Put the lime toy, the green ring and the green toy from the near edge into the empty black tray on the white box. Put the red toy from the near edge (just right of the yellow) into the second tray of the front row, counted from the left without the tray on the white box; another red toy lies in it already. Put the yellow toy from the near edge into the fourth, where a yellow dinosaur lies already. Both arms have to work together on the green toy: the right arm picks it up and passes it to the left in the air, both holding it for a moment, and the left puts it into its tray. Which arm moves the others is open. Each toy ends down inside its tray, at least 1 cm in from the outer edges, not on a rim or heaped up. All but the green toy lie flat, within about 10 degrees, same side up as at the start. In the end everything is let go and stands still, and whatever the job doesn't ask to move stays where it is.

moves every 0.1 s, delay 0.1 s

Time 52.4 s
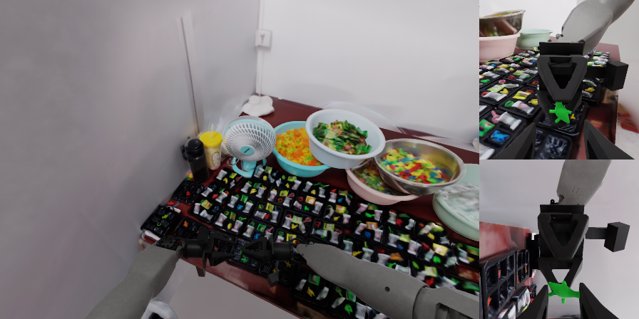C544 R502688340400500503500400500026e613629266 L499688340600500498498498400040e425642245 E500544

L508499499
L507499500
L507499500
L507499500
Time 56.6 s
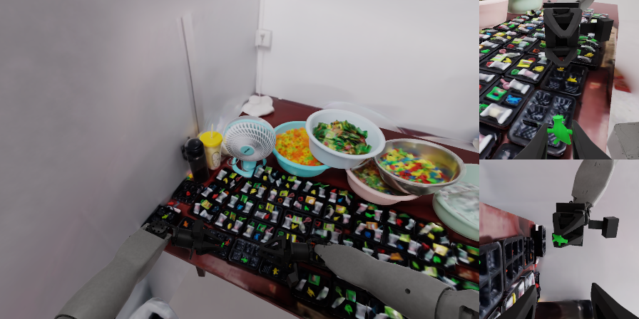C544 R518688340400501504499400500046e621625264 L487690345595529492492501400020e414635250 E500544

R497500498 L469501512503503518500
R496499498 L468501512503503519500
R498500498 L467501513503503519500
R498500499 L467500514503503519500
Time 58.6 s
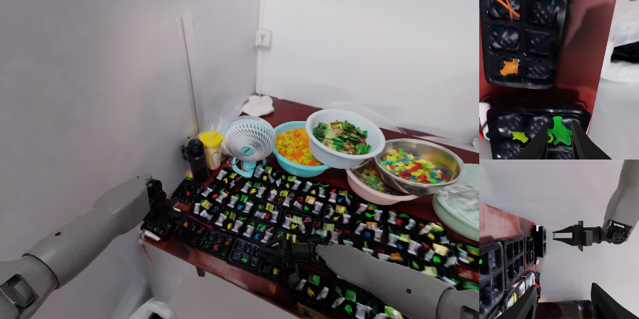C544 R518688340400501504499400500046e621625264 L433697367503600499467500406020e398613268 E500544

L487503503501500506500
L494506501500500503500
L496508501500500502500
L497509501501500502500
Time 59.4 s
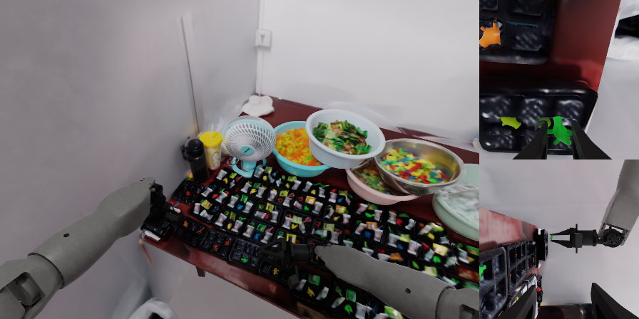C544 R518689339400501502499400501046e621624265 L426702369491600503466500406020e400614269 E500544

R500500501 L497506500
L499503500
hold
hold
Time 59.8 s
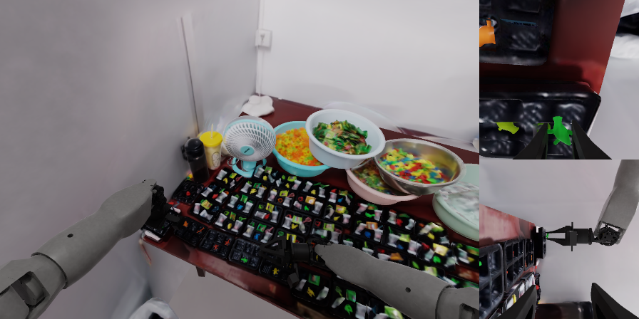C544 R518688340400501503499400500046e621624265 L426703369490599502466499406020e401614269 E500544

L498500500
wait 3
L499504498
L499509497
L499511497
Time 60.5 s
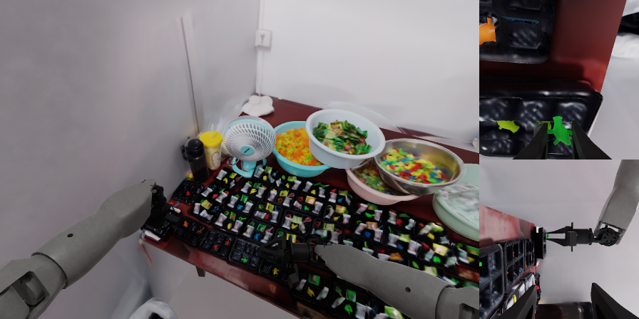C544 R518688340400501503499400500046e621624265 L425704370490599503466499406020e401614270 E500544

L501511498
L503509498
L503507498
L502505498500501500514
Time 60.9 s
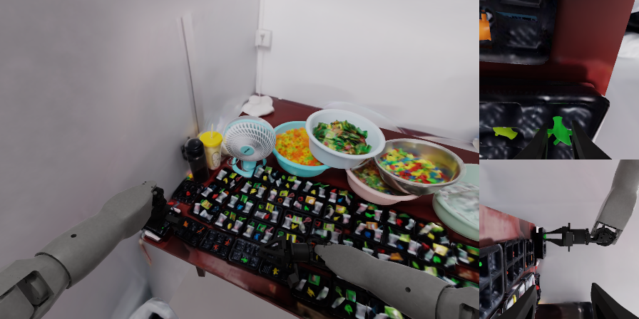C544 R518688340400501503499400500046e621624265 L425706370490599503466500406020e402615270 E500544

L501503498500500500508
L501502497
L501502497
L501502497
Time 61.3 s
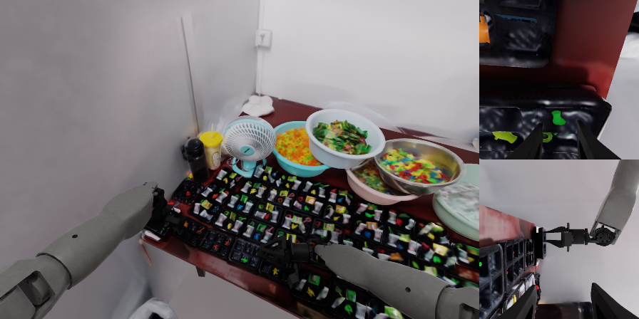C544 R518688340400501503499400500046e621624265 L425707370490599504466500406028e402615270 E500544

L500501498
hold
hold
L500489500
L500478500
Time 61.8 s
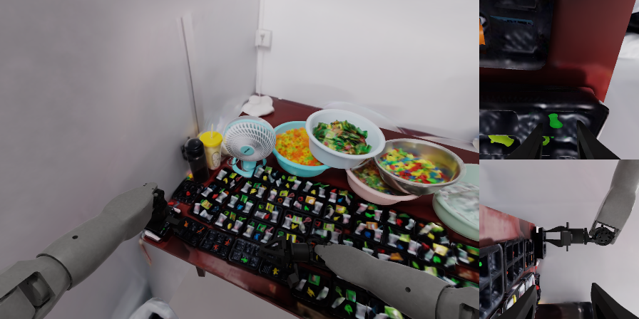C544 R518688340400501503499400500046e621624265 L425707369490599503466499406028e402615269 E500544

L508468498500501500518
L513464495501500500518
L521467493501500500511
L525471493
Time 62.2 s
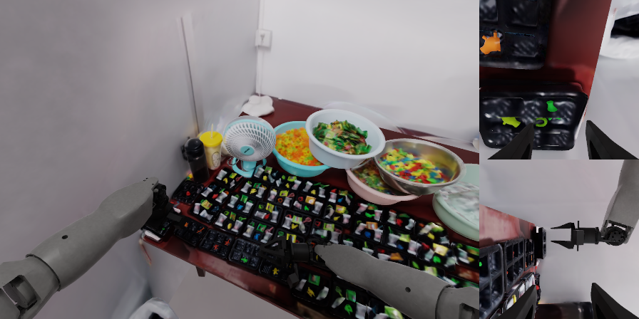C544 R518688340400501503499400500046e621624265 L430697366489599502466499406045e398613268 E500544

L514484496
L505494500
L499498501
L498499501
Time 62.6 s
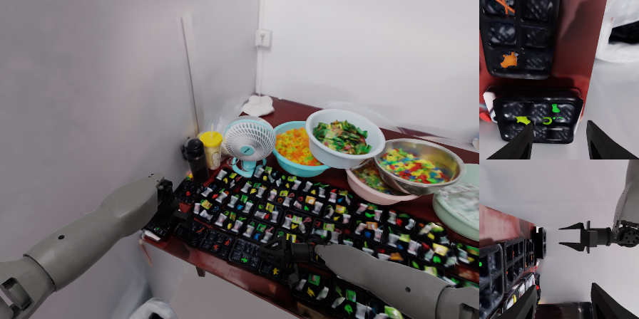C544 R518688340400501503499400500046e621624265 L436691365490599503466499406045e397612267 E500544

L498499501
L498499501
L498499501
L499499501
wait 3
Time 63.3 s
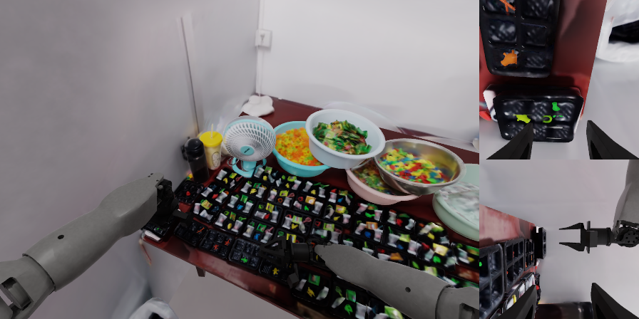C544 R518688340400501503499400500046e621624265 L435691365490599503466499406045e397612267 E500544

hold
hold
hold
hold
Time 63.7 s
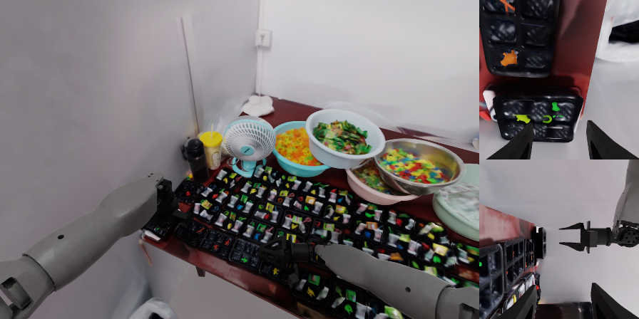C544 R518688340400501503499400500046e621624265 L435691365490599503466499406045e397612267 E500544

hold
hold
hold
hold
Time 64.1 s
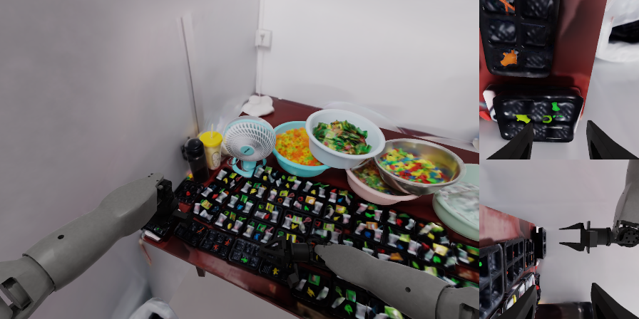C544 R518688340400501503499400500046e621624265 L435691365490599503466499406045e397612267 E500544

hold
hold
hold
hold
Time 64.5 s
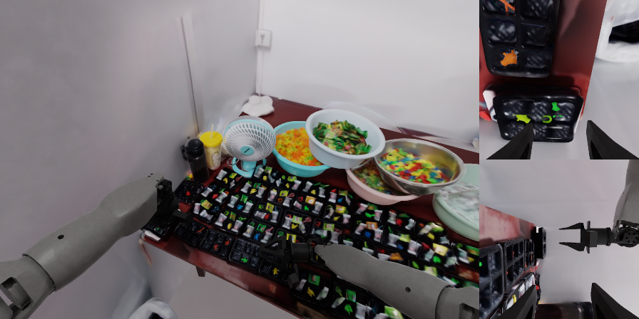C544 R518688340400501503499400500046e621624265 L435691365490599503466499406045e397612267 E500544

done
